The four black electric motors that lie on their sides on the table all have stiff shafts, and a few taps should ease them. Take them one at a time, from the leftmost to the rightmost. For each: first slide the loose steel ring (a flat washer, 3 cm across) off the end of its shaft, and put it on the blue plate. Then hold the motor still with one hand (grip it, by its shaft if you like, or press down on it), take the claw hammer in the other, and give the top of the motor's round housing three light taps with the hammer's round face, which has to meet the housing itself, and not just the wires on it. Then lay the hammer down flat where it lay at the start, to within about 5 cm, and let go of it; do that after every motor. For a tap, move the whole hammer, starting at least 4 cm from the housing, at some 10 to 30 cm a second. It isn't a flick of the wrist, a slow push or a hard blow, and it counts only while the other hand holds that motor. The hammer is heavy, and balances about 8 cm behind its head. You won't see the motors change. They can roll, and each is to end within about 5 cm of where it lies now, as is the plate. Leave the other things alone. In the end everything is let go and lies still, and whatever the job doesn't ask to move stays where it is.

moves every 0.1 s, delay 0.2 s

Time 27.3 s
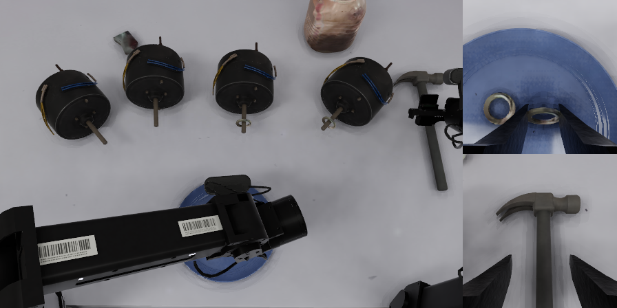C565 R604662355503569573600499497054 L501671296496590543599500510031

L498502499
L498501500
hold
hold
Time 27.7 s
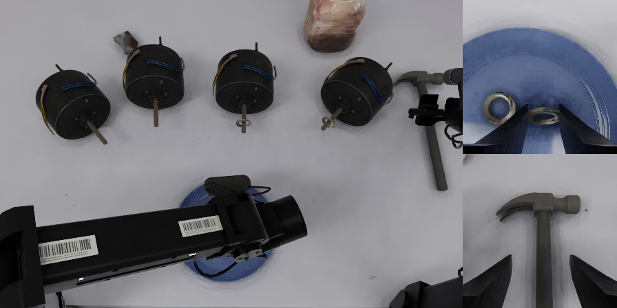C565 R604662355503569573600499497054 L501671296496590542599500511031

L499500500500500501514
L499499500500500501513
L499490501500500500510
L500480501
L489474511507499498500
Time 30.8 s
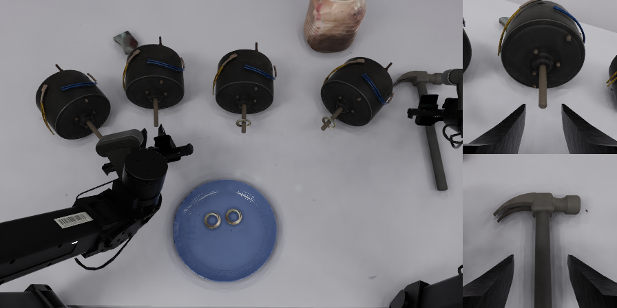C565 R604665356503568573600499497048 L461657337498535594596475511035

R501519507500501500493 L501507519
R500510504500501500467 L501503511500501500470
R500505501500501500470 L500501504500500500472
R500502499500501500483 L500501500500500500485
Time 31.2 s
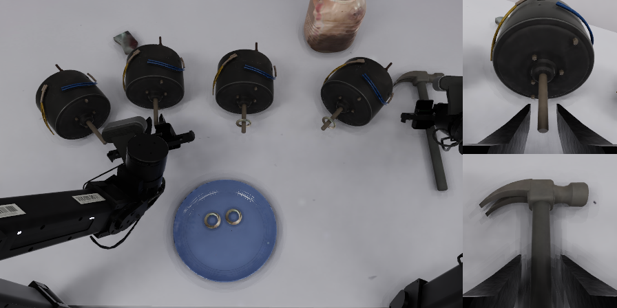C565 R605673359503568573600499497030 L460660345498535594596475511021

R500501499500501500487 L500501500500500500493
R501492500500500500487 L500501500500500500493
R503482500499500500487 L500501500500500500492
R505457501
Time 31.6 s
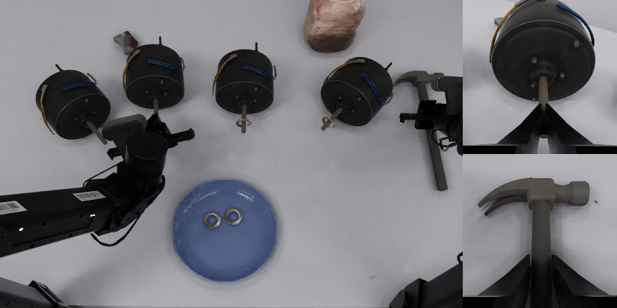C565 R605673359503568573600499496020 L460660346498535594596475511008

R508433505
R500413507506499501490
R490405505507497503490
R468416493503495509490
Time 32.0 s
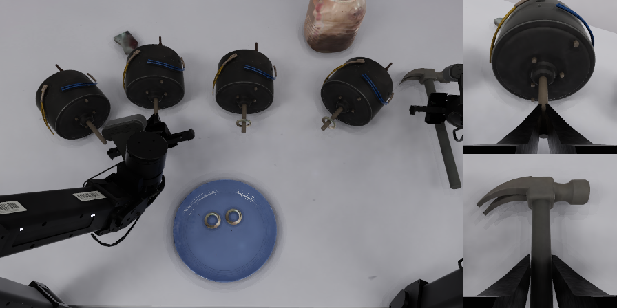C565 R606666357502575566600502495020 L460660346498535594596475511008

R452428484500493513490
R442435480499492516490
R440435480499492517490
R436438483500493518490
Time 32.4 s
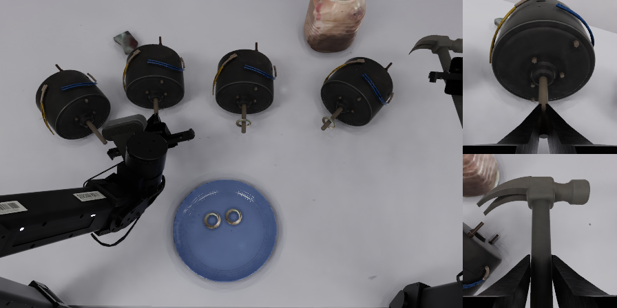C565 R596636353493576565599511499020 L460660346498535594596475511008

R432443485499493519490
R424455489498492522490
R419463492497491524490
R418475498496491526490
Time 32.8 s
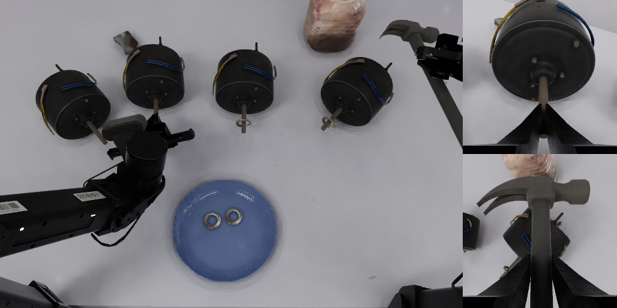C565 R574618346473577558595530505020 L460660346498535594596475511008

R417482503496491526490
R416485507497491527490
R415485509498491528490
R415486509498491528490
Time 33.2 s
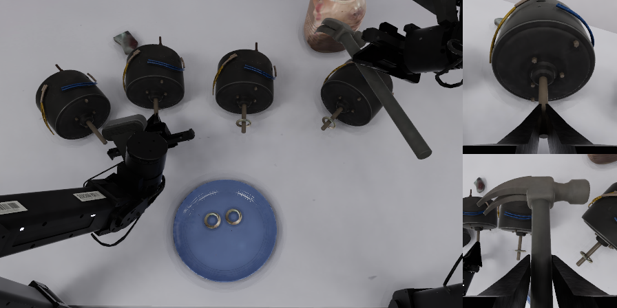C565 R545614343448573544584554507020 L460660346498535594596475511008

R415485509497490528490
R415484508497490529490
R415482507497490530490
R415480506497489530490
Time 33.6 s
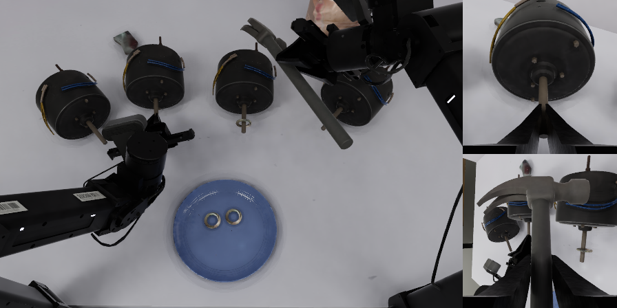C565 R515617346427561532565576505020 L460660346498535594596475511008

R416478505498489530490
R420477504498489529490
R423476503498489528490
R443474502501491523490
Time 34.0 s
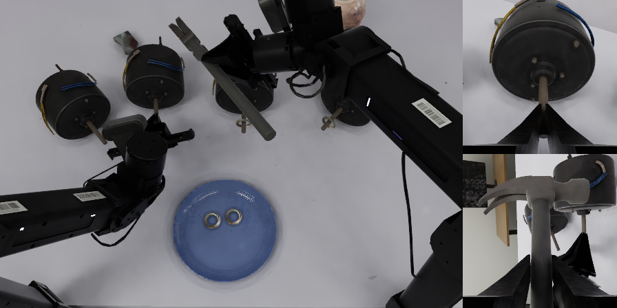C565 R485620348411540520541591499020 L460660346498535594596475511008

R461470500504493519490
R483466499506496513490
R493467500508497510490
R498471498508497507490
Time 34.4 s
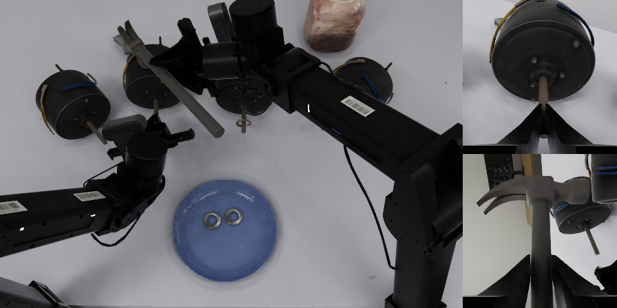C565 R466623348404524511523597492020 L460660346498534594596475511008

R498473498508497506490
R498474498508498506490
R498475498507498506490
R499479498506498505490
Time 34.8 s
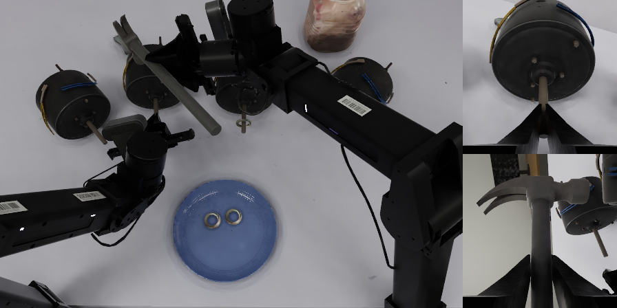C565 R465621349403521511521598493020 L460660346498534594596475511008

R500484497504498503490
R501491498
R501495500
R500498501
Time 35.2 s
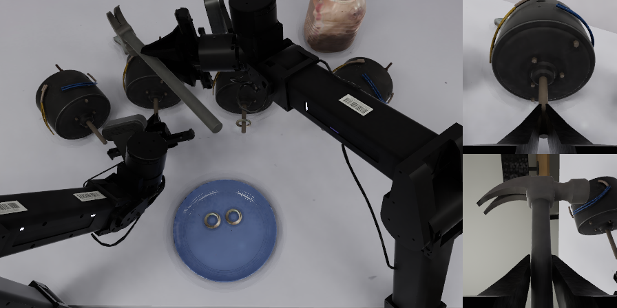C565 R464616348402517509517599497020 L460660346498534594596475511008

hold
hold
hold
R501507501
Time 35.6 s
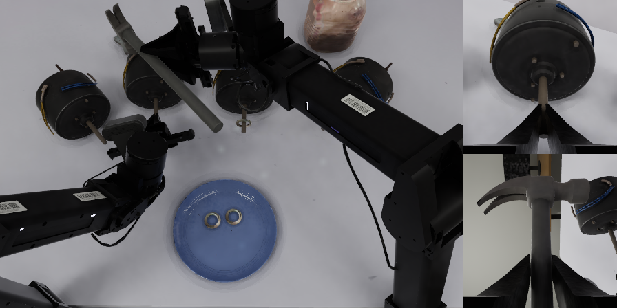C565 R464615348402516509516599498020 L460660346498534594596475511008

R501515501
R503532501
R505545500
R506551501
R505552501
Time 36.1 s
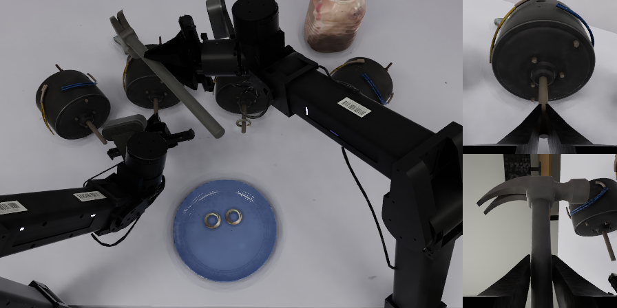C565 R465621348402515510515599499020 L460660346498534594596475511008

R501517500
R496485500
R494469500496501498490
R493457498
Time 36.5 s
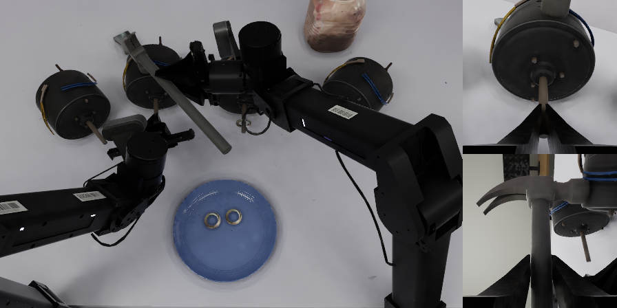C565 R467630348402514509515599501020 L460660346498534594596475511008

R495464497
R497478498
R499504500496501498490
R501520501496501497490
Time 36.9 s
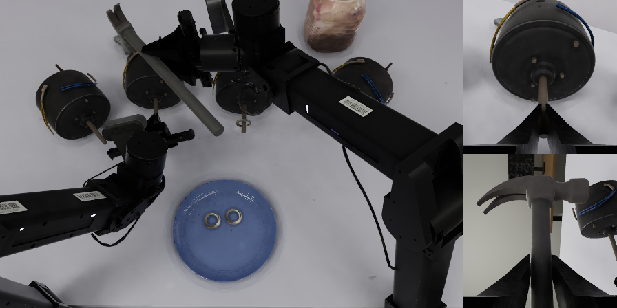C565 R464615348401513510514599502020 L460660346498534594596475511008

R503537501497501498490
R505547501
R506552502
R506553502
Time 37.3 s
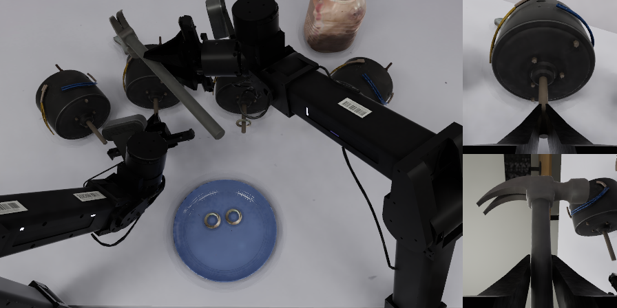C565 R465621348402515510515599500020 L460660346498534594596475511008

R501516500
R496484500
R494469500496501498490
R493457498
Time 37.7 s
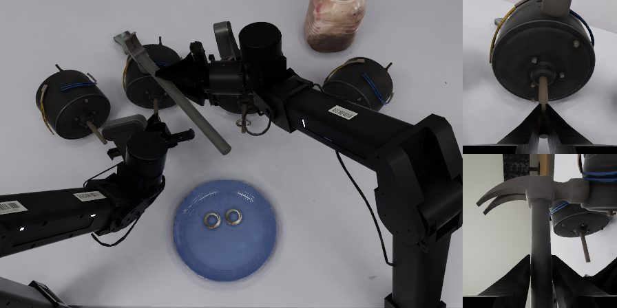C565 R467630348402514510515599501020 L460660346498534594596475511008

R495464498
R496478498497500499490
R499504499495500498490
R501521500495500498490
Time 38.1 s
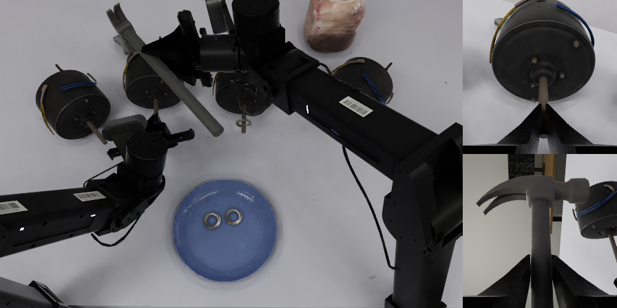C565 R464615348401513510514599503020 L460660346498534594596475511008

R503537500497500498490
R505547501
R506552501
R506554501
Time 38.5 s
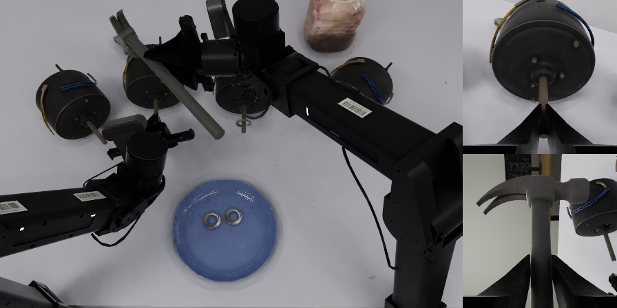C565 R465620348402515510515599500020 L460660346498534594596475511008

R501517500
R496484500
R493469500496501498490
R493457499
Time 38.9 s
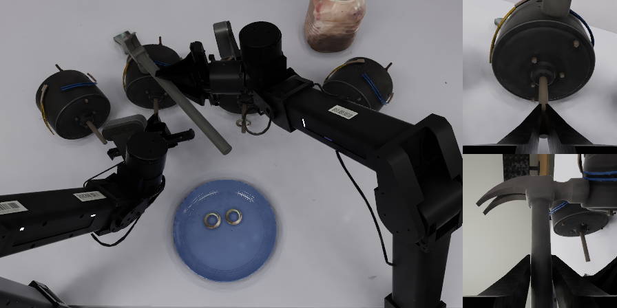C565 R467630348402515509515599502020 L460660346498534594596475511008

R495464498
R497478498497501499490
R498497499496501498490
R499506500495501498490
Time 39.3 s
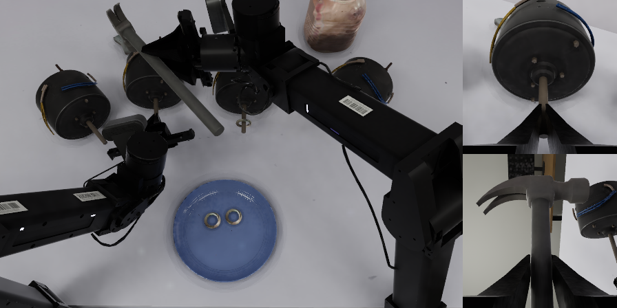C565 R464616348401514510514599503020 L460660346498534594596475511008

R500506500497501498490
R499504501
R499504501
R499503500
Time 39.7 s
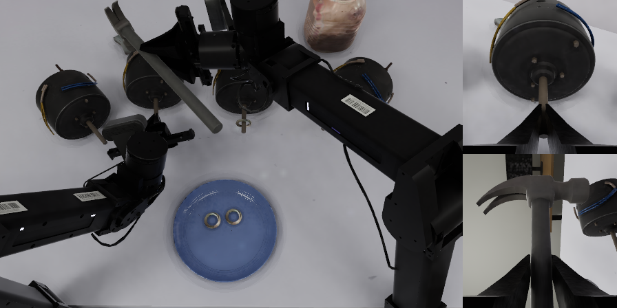C565 R464614348402515510515599500020 L460660346498534594596475511008

R499503500
R499503500
R500502500
hold
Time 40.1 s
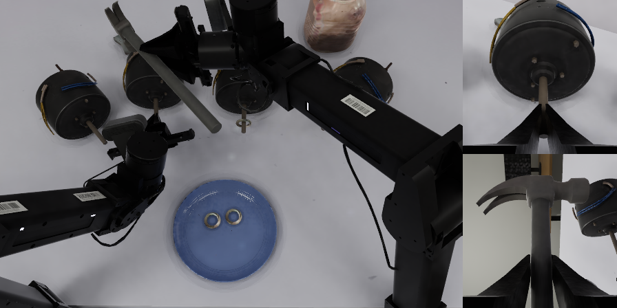C565 R464615348402516510516599499020 L460660346498534594596475511008

hold
R509501501500501498490 L500500500500500500528
R519502502501502495490 L500500500500500500528
R544503503504505489490 L500495491500500499522
R563502504507506484490 L500490483501500499505
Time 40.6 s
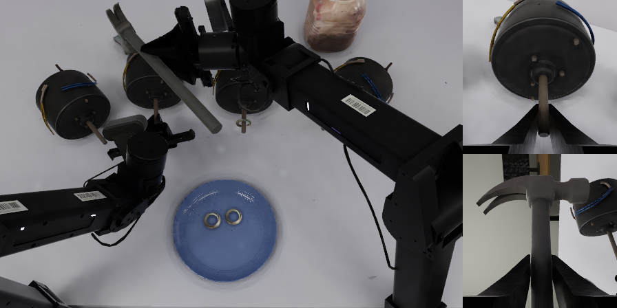C565 R465615348402518511518598499020 L461661346498535593596476511022

R575502505509508480490 L506484471500500501500
R578505504509508478490 L512482464499500502500
R577509501507507477490 L530477458497502505500
R577508499506505477490 L543475457496503509500
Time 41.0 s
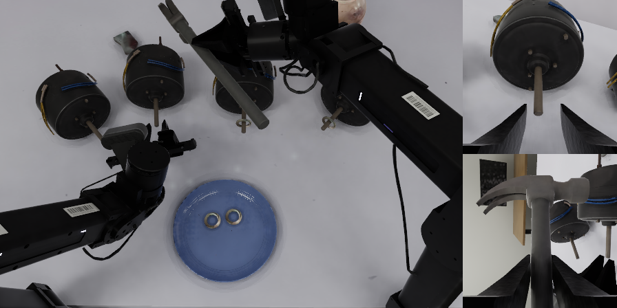C565 R488615352409535523537593505020 L463657338500536593597477509035

R576506499507505478490 L557482469494505511507
R576504498508505479490 L560493482493505513507
R575504498507505479490 L559509504493505513516
R575504498507505479490 L556517519494505512512
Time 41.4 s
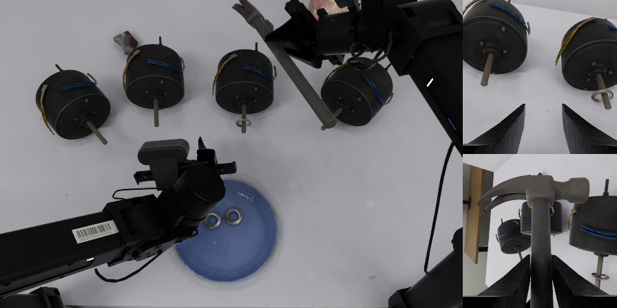C565 R515617355423554535560580508020 L480649326504541591599485503037

R575504498506505479490 L540517521496503508511
R575504498506505479490 L528511515497503505505
R574508499506505480490 L512503508499501503500
R573513499507505480490 L504500503
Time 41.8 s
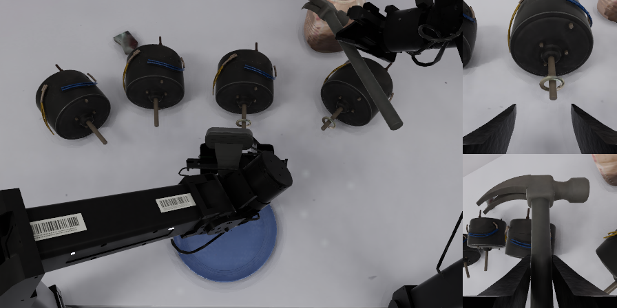C565 R548618358448569550582556509020 L503656331503550586600500497055

R570522500506505480490
R568529501506506480490 L500498501
R565536503507505482490 L500498501
R564539504507505482490 L501498501
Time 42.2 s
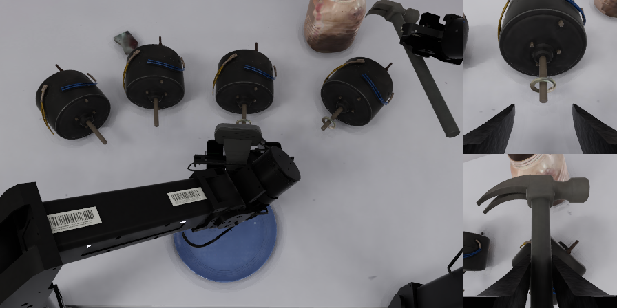C565 R576624360472574561595532505020 L505657332503551586600501496057

R560543504508505483490 L500498501
R557545504508505483490
R538546503506503487490
R522546502505502491490
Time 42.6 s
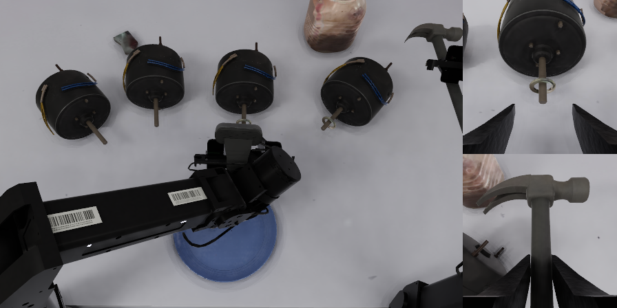C565 R600640361493573568599510499020 L505656332503551586600501496057

R501548500503500496490
R490548498
R488544497
R489540497
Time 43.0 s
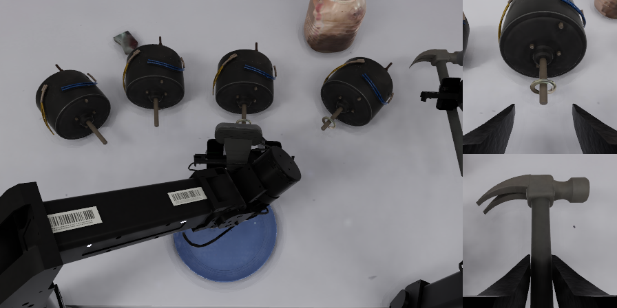C565 R607659360503570571600500496020 L505656332503551586600502496057

R495529499
R499520501
R501508502502501500525
R500504500501501501525
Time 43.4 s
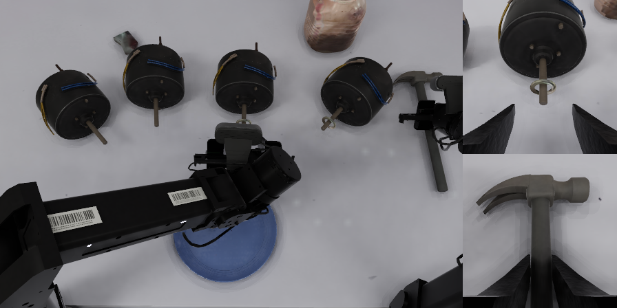C565 R604673358502570571600499497020 L505656332503551586600501496057

R498508495498500502519
R495520487493501504500
R495522486492501504500
R496522486491501504500
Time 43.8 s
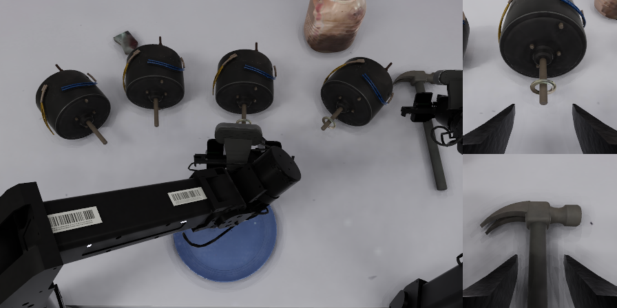C565 R605668362504563578600496498043 L505656332503551586600502496057

R497518489493501503500
R499512492495501502500
R500506496
R500503498
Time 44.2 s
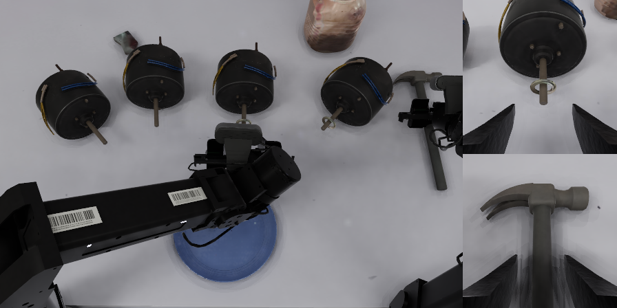C565 R604672360502567574600499498043 L505656332503551586600502496057

hold
hold
hold
R500495498 L501504507
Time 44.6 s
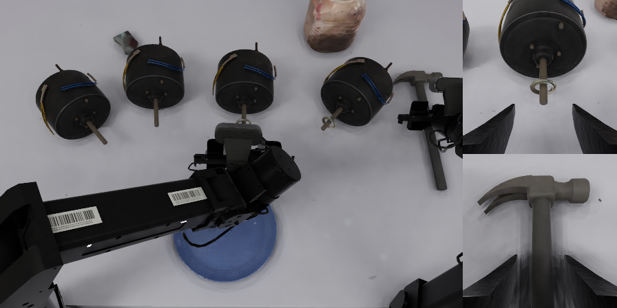C565 R604673359503568573600499497043 L505656332503551586600502496057

R500489496 L501507514
R500478494500500500508 L502512522500500500493
R500470493501500500508 L504514526500501499493
R499473493501500500508 L505513524500501499492
R499480494 L505511521
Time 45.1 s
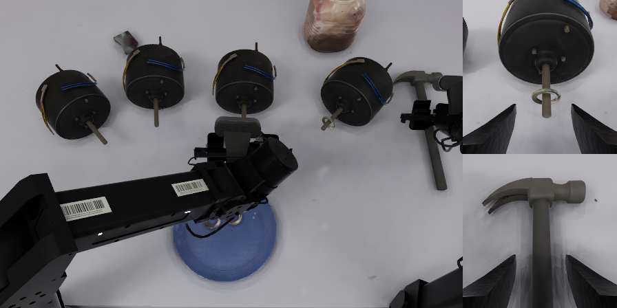C565 R604669357503569572600500496048 L504659338501550587600502497053

R499489496 L504506511499501500467
R499494499 L504503504499501500468
R499496500 L503502500499501500480
R499496501 L502503499499501500485
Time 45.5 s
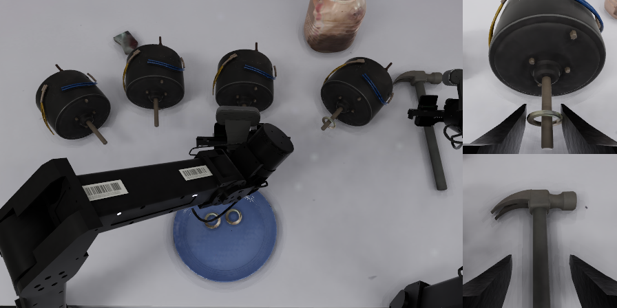C565 R604663355503569572600500496054 L504662345501550587600501498033

R499496501 L501501494499501500485
R499496501 L501498489499501500485
R500497501 L500497477
R500498501 L499496468
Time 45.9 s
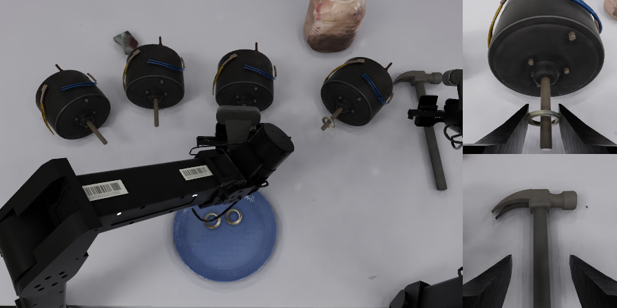C565 R604663355503569572600500496054 L504662344502550587600502497031

L494499461495499500490
L490500458490499500490
L482502448482499501490
L477506438475499501490
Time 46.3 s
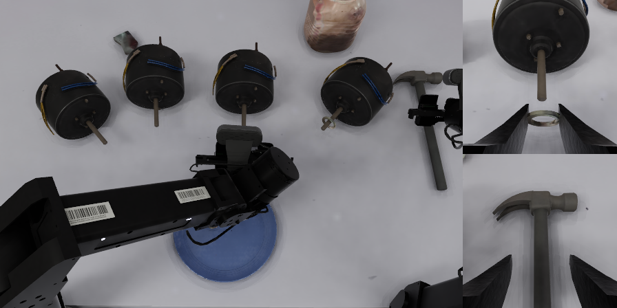C565 R604663355503569572600500496054 L504660332503553585600502496031

L474508430471499502490
L472509429470498502490
L474510434473498502490
L476511439476498502490
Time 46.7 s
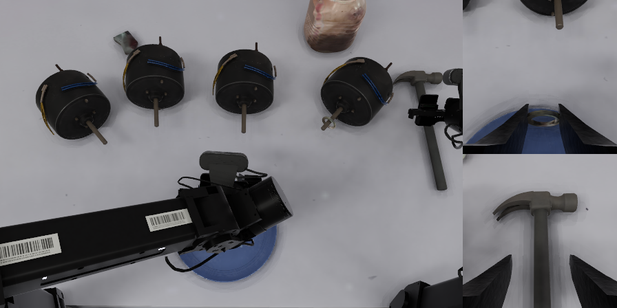C565 R604663355503569573600500496054 L498661309503575566600501495031

L482517455483499502490
L487520469490499501490
L493520482496499501490
L497517489
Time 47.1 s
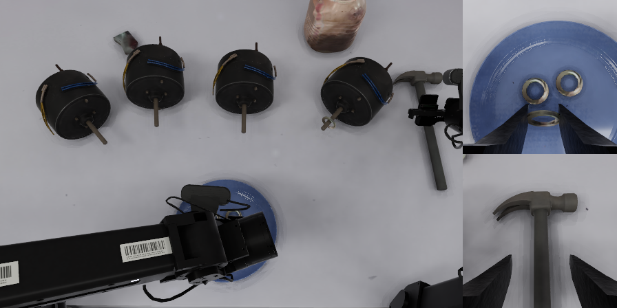C565 R604663355503569573600500496054 L491666289501589545600501495031

L500510495
L499504498
hold
hold
